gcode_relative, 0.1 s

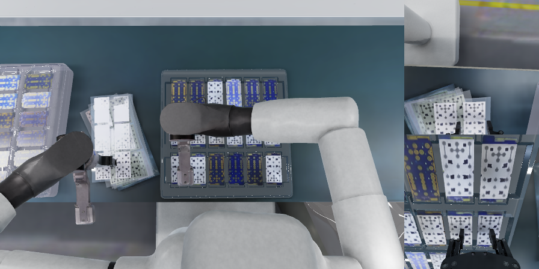R 336 99 38, 9 0 -100, -2 100 0, 46. L 244 340 45, -1 0 -100, -8 100 1, 49. Camera 131 55 1137, 18 0 -98, 0 -100 0

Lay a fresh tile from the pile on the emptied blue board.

T1 G91 G1 X3.1 Y-6.8 Z-1.6 A-0.1 B0.8 C-0.2 S47.9
T2 G91 G1 X0.0 Y0.0 Z0.0 A0.0 B0.0 C0.0 S48.8
